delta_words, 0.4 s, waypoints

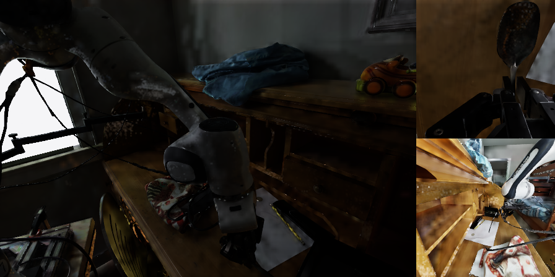R 66 457 332, 16 99 -5, 71 -8 70, 8. Camera 521, -3 39 92, 100 7 0

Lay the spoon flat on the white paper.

R right 40 up 3 away 146 tipaway 9 cw 1 tipright 8 close 8
